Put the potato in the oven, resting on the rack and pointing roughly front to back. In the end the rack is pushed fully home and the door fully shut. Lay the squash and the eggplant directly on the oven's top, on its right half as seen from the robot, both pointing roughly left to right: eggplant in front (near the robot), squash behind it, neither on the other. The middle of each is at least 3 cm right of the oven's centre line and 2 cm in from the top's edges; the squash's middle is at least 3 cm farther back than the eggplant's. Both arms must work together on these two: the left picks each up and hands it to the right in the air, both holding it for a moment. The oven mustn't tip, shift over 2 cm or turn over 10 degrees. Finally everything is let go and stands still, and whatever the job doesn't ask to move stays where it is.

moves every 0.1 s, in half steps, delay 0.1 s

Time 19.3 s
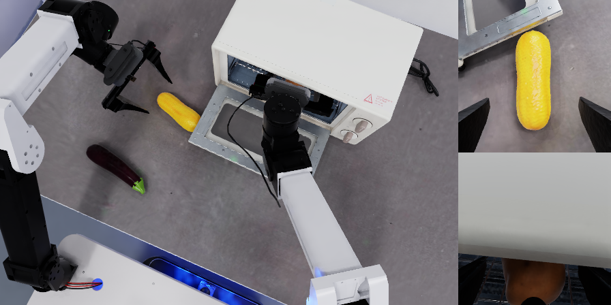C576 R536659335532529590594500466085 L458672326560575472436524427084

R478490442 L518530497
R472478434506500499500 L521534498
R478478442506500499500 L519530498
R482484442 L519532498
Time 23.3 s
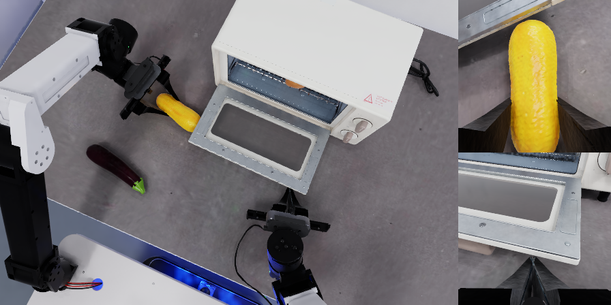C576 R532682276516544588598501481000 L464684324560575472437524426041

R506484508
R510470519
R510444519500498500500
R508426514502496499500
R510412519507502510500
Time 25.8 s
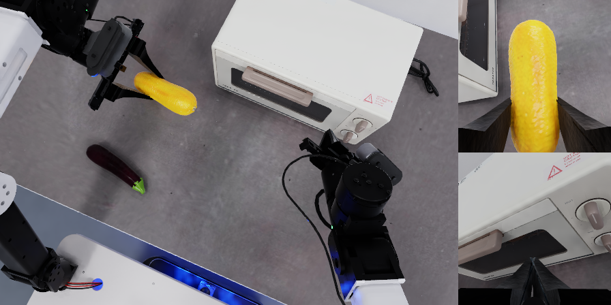C576 R544642295503549587571561464000 L465640316564574483449524417041

R497478467492508527540 L557476465497478499490
R495476467494508527540 L562484467500476500490
R489472470494508527540 L563488469503476501490
R486470473492508527532 L564490471503476501490
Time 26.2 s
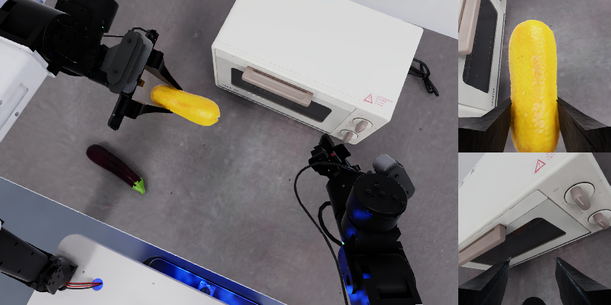C576 R543638289498554584558569457050 L475635307566574488460523411041

R485472474491506525518 L563492473502476499490
R480474474493506525505 L563492473502474499490
R476474475493508525500 L564490473504474498490
R474470479493508525500 L565488475504474498490
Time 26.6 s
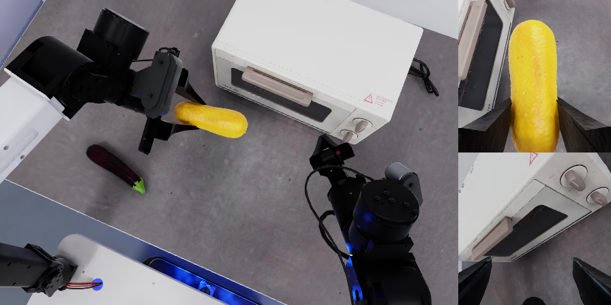C576 R540634284493558581545575451075 L487635299567574497471522407041

R471470482494508527500 L565488475504476498490
R469470483492508527500 L565486475503474497490
R467472484491506525500 L563486475505474496490
R467472484493506525500 L563484475505474496490
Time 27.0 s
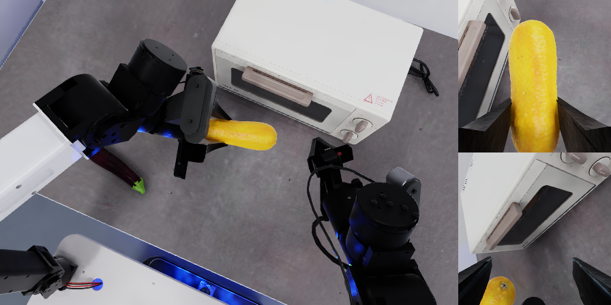C576 R535629281487560579530578445075 L499634292566575505483521404041

R470474485494508522500 L559486479505476496490
R473476488495508519500 L550486485505480496490
R479478492496506517500 L542486491505482496490
R489484494498504512500 L532488499505486496490
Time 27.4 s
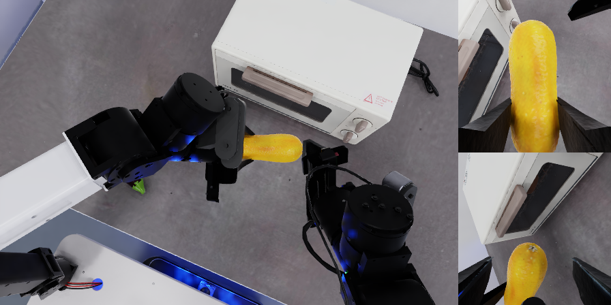C576 R529626279482562577518579441075 L508633285565575512493521402041

R486484493498504512500 L520488507507490495490
R482482493498504512500 L510490513507494497490
R482480493498504512500 L507490512507496497490
R486482493498504510500 L508490509505498496490
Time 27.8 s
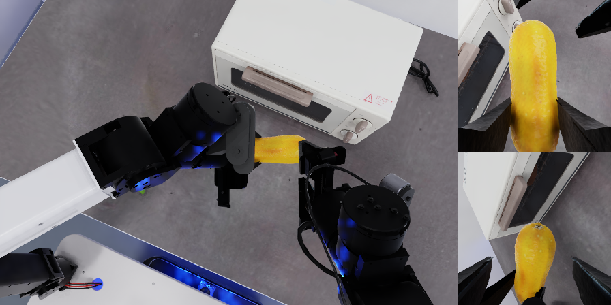C576 R526624278479562576510579439075 L510632284565575515497521402041

R488484492498504510500 L508492509505498496490
R487486495498502510500 L508492508505498496490
R487486495498502510500 L506492508
R491486495501502506500 L504496505
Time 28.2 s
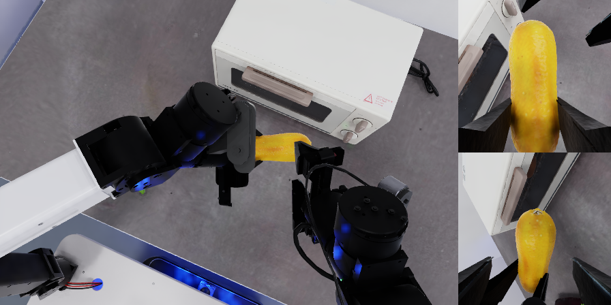C576 R524622277477562575505578437075 L511632285565574516498523403041

R495492498 L503498501
R499496498
R501494497
R501494497
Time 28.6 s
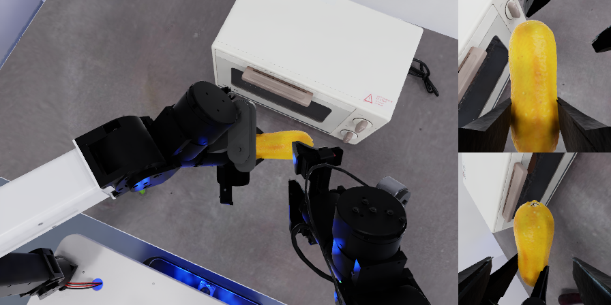C576 R523622277475562575503577437075 L511631286566573517499524403041

R502494499
hold
hold
hold
R499506509
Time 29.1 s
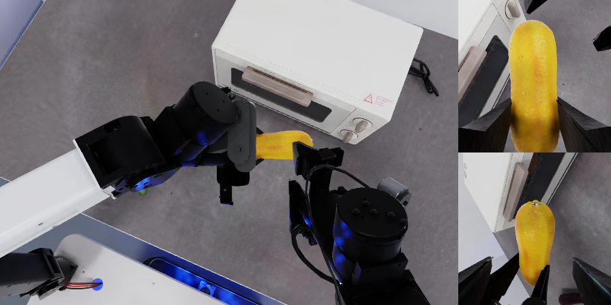C576 R523621277476561575503578437075 L511631286566573517499524403041

R496514517
R493526529
R492530532
R493528529
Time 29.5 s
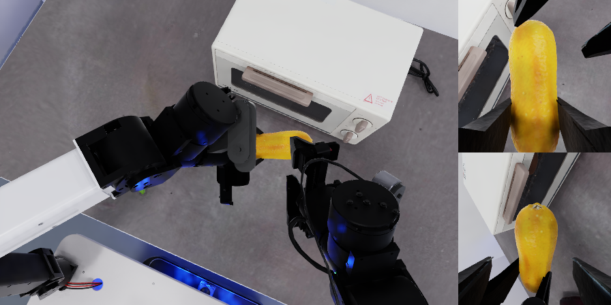C576 R522624280476561575503578437075 L511631286566573517499524403041

R496516517
R497512514
R497512514
R496516517
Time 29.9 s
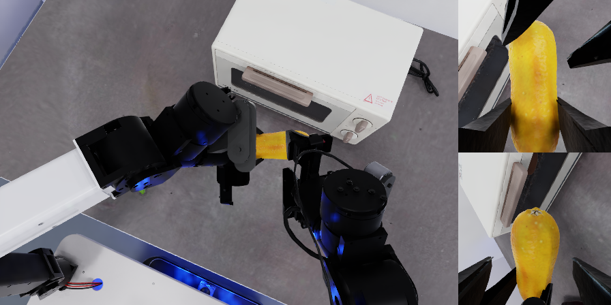C576 R521627283476561575503578438075 L511631286566573517499524403041

R496514517
R497512514
R497512514
R497510514
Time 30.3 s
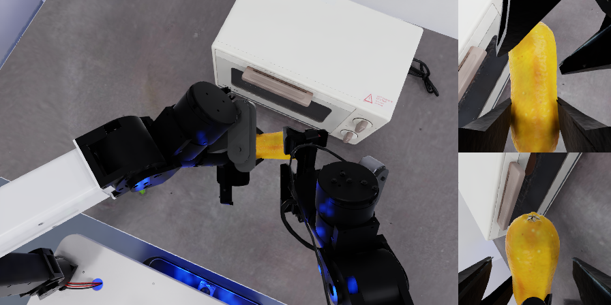C576 R521629286476561575503578437075 L511631286566573517499524403041

R498508510500500500460
R498502505500500500460
R499500503500500500466
R499502503500500500483
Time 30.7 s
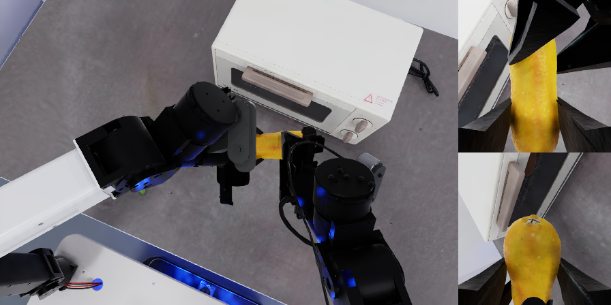C576 R521630287476561575503578437046 L511631286566573517499524403041

R499502503500500500484
R499500503500500500484
hold
hold
hold
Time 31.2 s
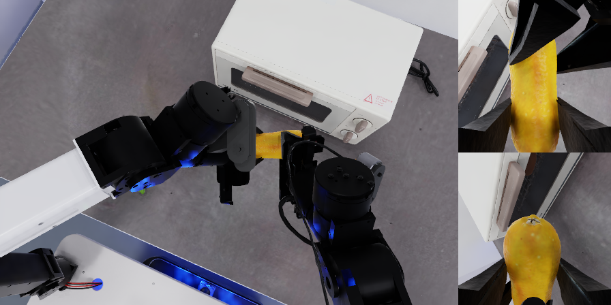C576 R520630287476561575503578437045 L511631286566573517499524403041

hold
L500500500500500500535
L500498500500500500535
L500498500500500500525
L500500500500500500506
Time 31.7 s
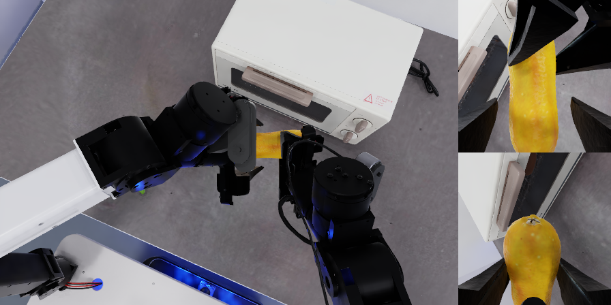C576 R520630287476561575503578437045 L511631286566573517499524403072

hold
hold
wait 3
L479486496500500500511
L458472494500500500511
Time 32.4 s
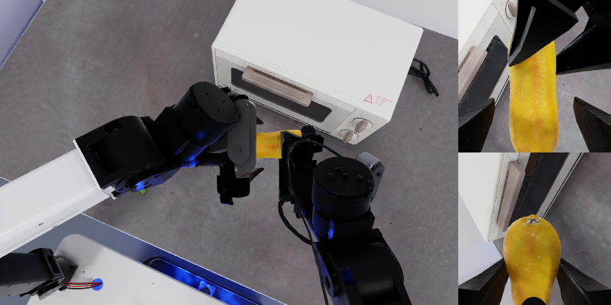C576 R520630287476561575503578437045 L511631285566573517499524403077

R513498510500504500490 L438470492498502501506
R526496520500508500490 L428480494
R532498525498510501490 L423490493497506503500
R545498533498514501490 L428508498496512506500
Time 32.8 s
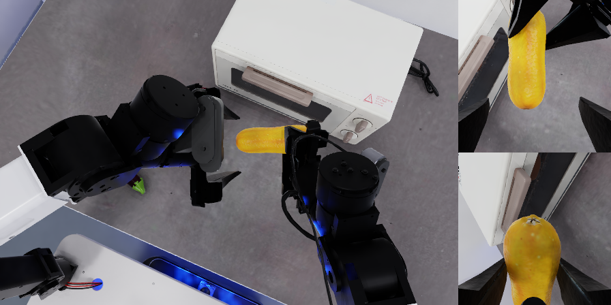C576 R523629290478561576501578438045 L499625284566573517500523403085

R552496541498518501490 L429526502496516506500
R560494544498520501490 L430540504494518507500
R557494543499520503490 L432540503493518505500
R557496543497520503490 L434540504495518504500
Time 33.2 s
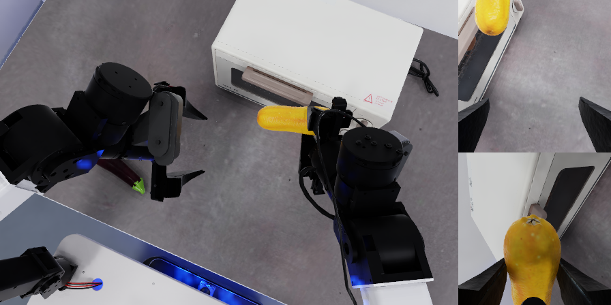C576 R532627298486560578494579438045 L486629286565576511492520402085

R558496545497520503490 L436542503495520504500
R537502526496512502490 L461526499497514503500
R539502525496512502490 L460526497496514502500
R545498535498514501490 L450532500494516502500
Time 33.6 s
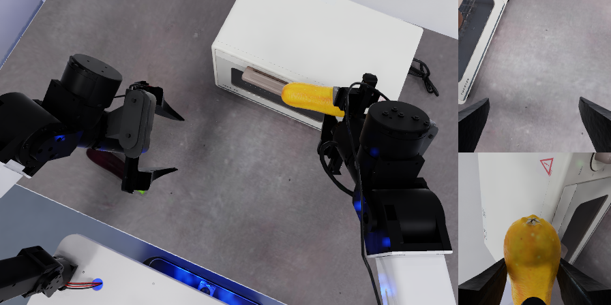C576 R541626305493561579487578439045 L475636288563577504484518403085

R557498543499518503490 L434542504493518505500
R539504525496514502490 L460528497496514502500
R537504526496512502490 L459528496496514502500
R545502535496514502490 L449532498494516501500
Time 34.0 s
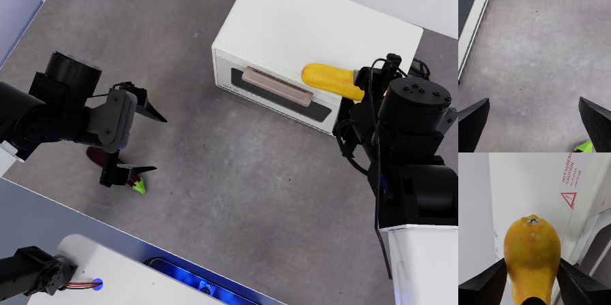C576 R550624312500560580481578441045 L466642289561579498477516404085

R558504545497518503490 L434542502493518503500
R541510526496514502490 L460528493494514502500
R527516523496508502490 L462524492494514501500
R527516532496506502490 L451530497494516501500
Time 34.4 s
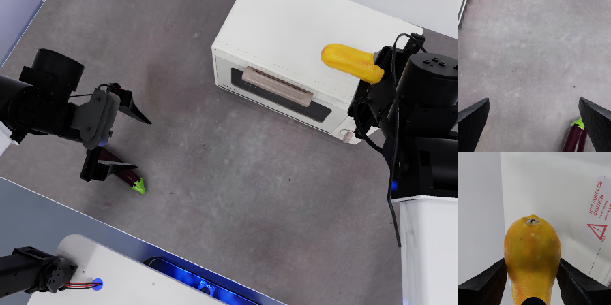C576 R558623319507560580475578443045 L456648291559580492470513406085

R532522541496508502490 L434540502491516504500
R525524522494506502490 L458524494494514501500
R516528517 L460524493494514501500
R512526523 L449530498494516502500
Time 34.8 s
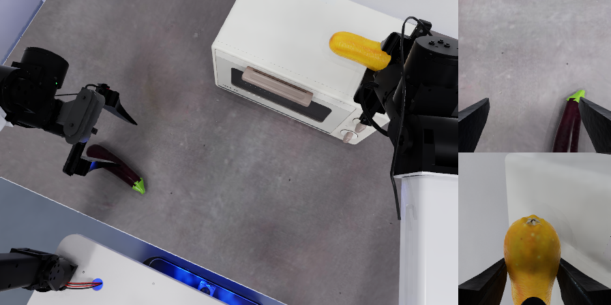C576 R562625325509560579473578444045 L447654293557581486463510408085

R515532531 L435542499491516504500
R510530518 L456526495493512503500
R506526508 L457524492493512503500
R503520507 L449530493493514503500
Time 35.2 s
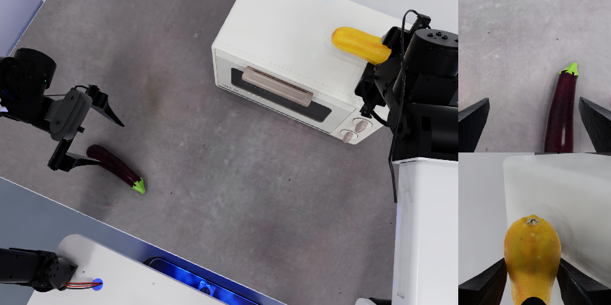C576 R564629329510561579473578443045 L437660295554582481457508410085

R504522509 L439540495491514504500
R503520507 L457526492493510503500
R502514506 L467522490494510501500
R502510504 L473522488492510501500
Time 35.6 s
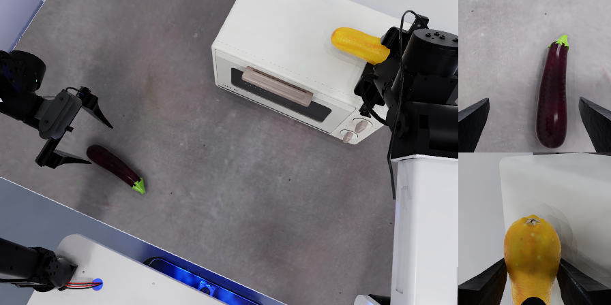C576 R565630330509561579472578443045 L429666296551583477451506413085

R501510502 L471524488490510502500
R500510500 L477516488492510501500
R500510500 L481512486492508501500
R500508500 L486510487492506501500
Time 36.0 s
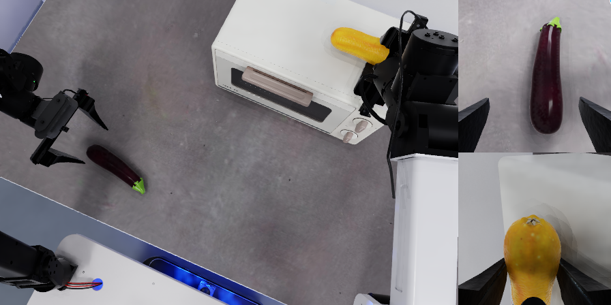C576 R565631331509561579472577443045 L424670297549583473447504415085

R500506500 L487508486491504499500
L487508486491504499500
L487508486492504501500
L489508485492506501500
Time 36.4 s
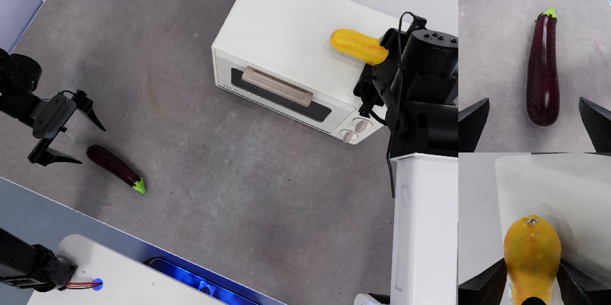C576 R565632331509562578473577443045 L422673297548583472445503416085

L494504485491504499500
L496500484493502499500
L498496486493500499500
L500496485493502499500
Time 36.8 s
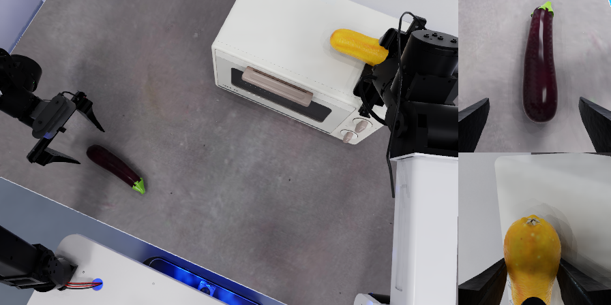C576 R565632331509562578473577443045 L420674297547583471444502417085

L500496485493502499500
L500496485493502499500
L499498487494500501500
L501498491
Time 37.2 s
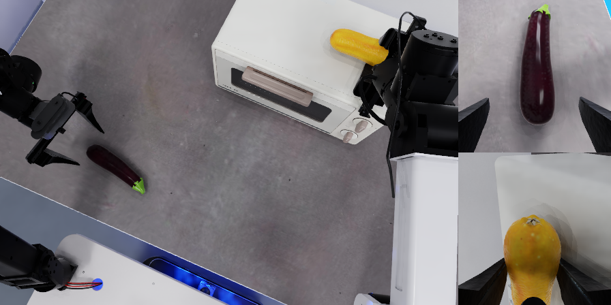C576 R565632331509561578473577443045 L420674296547583469444501417085

L500500496
hold
hold
hold
R500500500500500500514 L503510497
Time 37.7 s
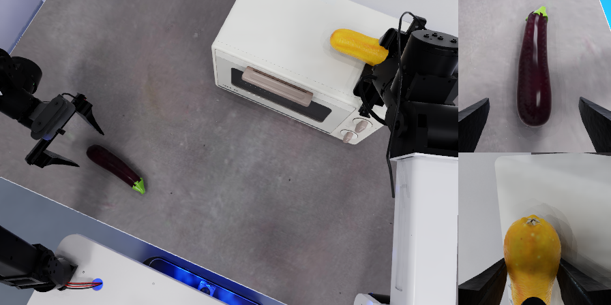C576 R565632331509561578473577443045 L420673296547582468444500417085

L507520495
R501498497 L509534496
R497504493497500499491 L512544497
R499498494 L514548498
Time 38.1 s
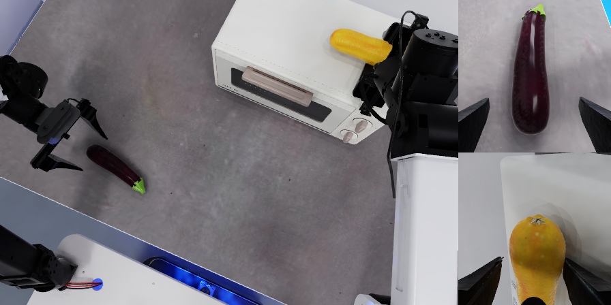C576 R565631331509560579473578444055 L421678294546582467444498418085

R501490497498500501505 L517548499
R500478489500500500520 L512530502
R500480480498500501516 L507512506
R497474468500500500507 L505500507
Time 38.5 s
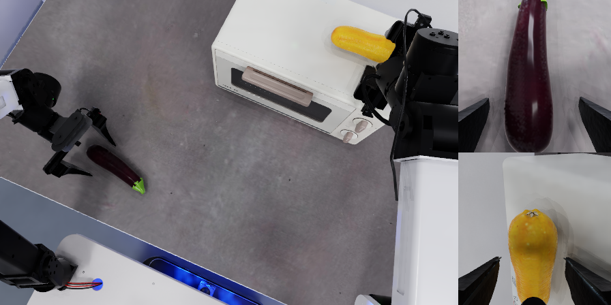C576 R565629329509561578473577443064 L423685292545583467443498418085

R496464465 L504498505
R496462469 L504498505
R497474484 L504498505
R499482487 L502500506501500497460
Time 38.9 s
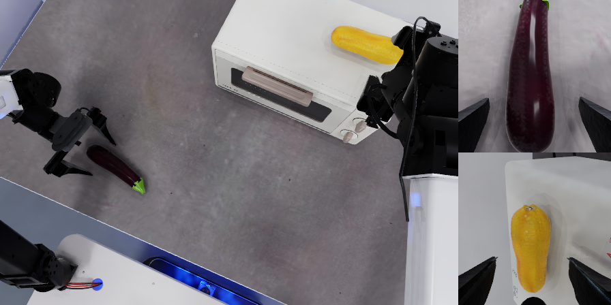C576 R564624323509562578473577443068 L423685293546582467443499418085

R499484487 L502500504501500497460
R498480486 L500500500501500497460
R498480486 L500500500500502500471
R498484486 L500500500500502500481
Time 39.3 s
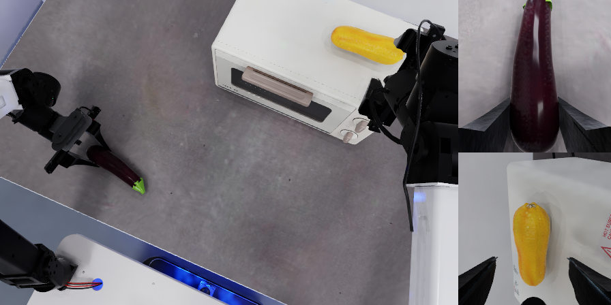C576 R564622321509561578473577443068 L424685293547582468444500417041

R499484487 L500500500500502500483
R499482487 L498502496500500500483
R499484492 L498502496500500500483
R500490496
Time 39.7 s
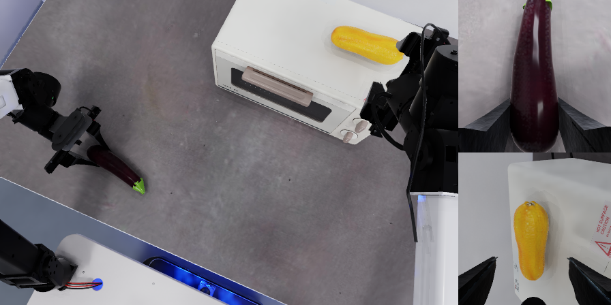C576 R564621318509561578473577443068 L424685293547582468443500417040

R499494498
R499494498
R500492500
R500492500
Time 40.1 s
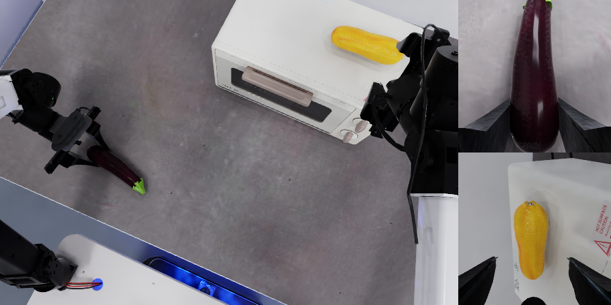C576 R564620318509561578473577443068 L424685293547582468443500418040

R500494500
hold
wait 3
R492498491499498498508 L499474498
R481498480499494498508 L498450494500496500490
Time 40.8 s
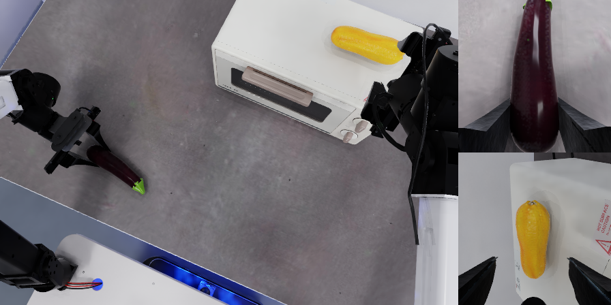C576 R564620318509561579473577443069 L424685293547582468443500418040

R474498474499492498500 L511428489497492499490
R468500475499490498500 L523422484494490496490
R466502475499490498500 L530420483493488494490
R479502485499492498500 L525448487493492494490
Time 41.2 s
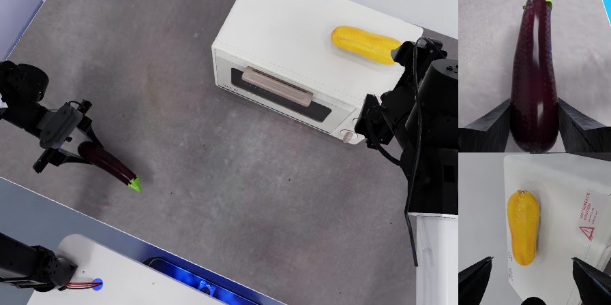C576 R559619312506562578476577441075 L424673292547583471446501416040

R479500485499492498500 L538458488493488494490
R475504478499492498500 L558458488496484495490
R469502472499490498500 L573446488497482493490
R476498484502492499500 L550464494495486493490
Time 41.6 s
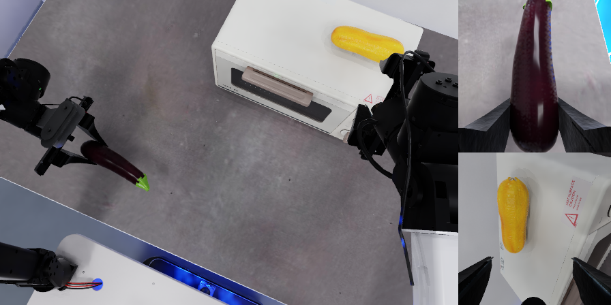C576 R555620308503563578480577439075 L431665290549583473451501413040

R479500485501492497500 L551472498495484493490
R474504480499492498500 L565472494495484493490
R469502474499490498500 L585464495499482492490
R478498483500492500500 L558474497497486493490
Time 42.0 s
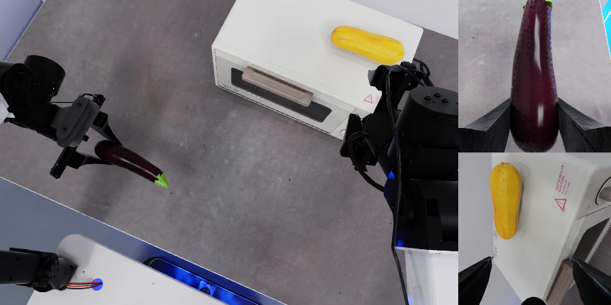C576 R551620304500563578484577438075 L441660289552582476457501410040

R480500483499492498500 L556474498497484493490
R475504478499492498500 L566472496497484493490
R469502472499490498500 L583462495499484492490
R478498483501494497500 L556472500497486493490
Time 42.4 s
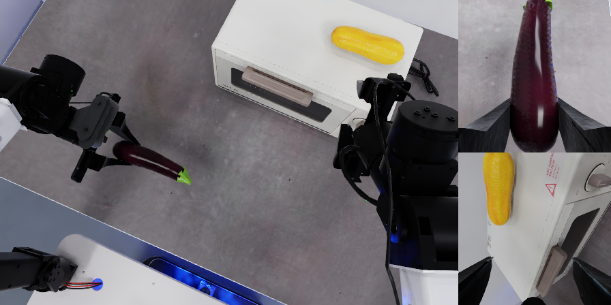C576 R546620300497563577488577437075 L452656288555581480464501407040

R478500483499494498500 L556472500497486493490
R475504478499492498500 L566470498497484493490
R470504471499490498500 L584462497499484492490
R480500483499494498500 L555472501499486492490
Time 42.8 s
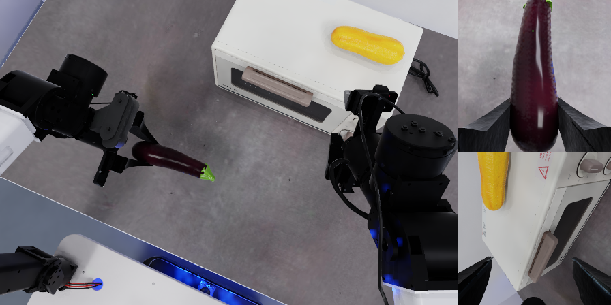C576 R542620296494564577492576436075 L463651287558580483472500404040

R478500483499494498500 L553474502499486494490
R475502478499492498500 L563470499499486494490
R472502470498490496500 L582462498499484494490
R481502480499494498500 L555472503499488494490
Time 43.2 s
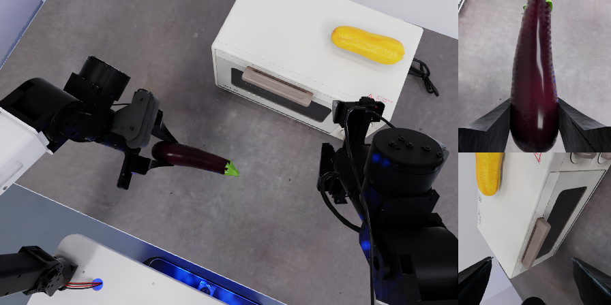C576 R537620292491564576496576436075 L474647286560579487479500402040

R481504480499494498500 L554474503499486494490
R476506475497492499500 L564470501500484496490
R471502473498490496500 L584460497501484493490
R479502481499494498500 L557472502499488494490
